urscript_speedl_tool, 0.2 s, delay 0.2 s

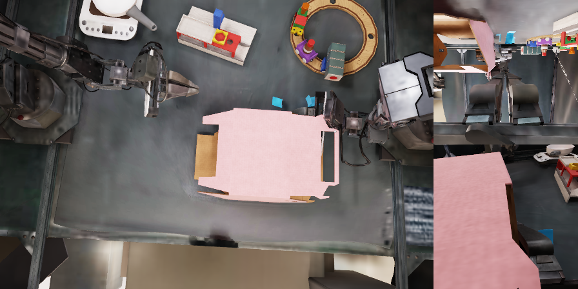R 163 882 238, -97 19 13, 14 7 99, 2. L -44 813 293, 96 27 -6, 6 0 100, 0. Camera 928, 1 98 20, 100 -1 0

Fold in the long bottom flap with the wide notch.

speedl(in_tool([-0.001, -0.007, -0.001, -0.02, 0.01, -0.14]), a=5) # right
rq_move(255) # right
speedl(in_tool([0.006, -0.133, -0.011, -0.06, 0.20, -0.02]), a=5) # left
rq_move(255) # left
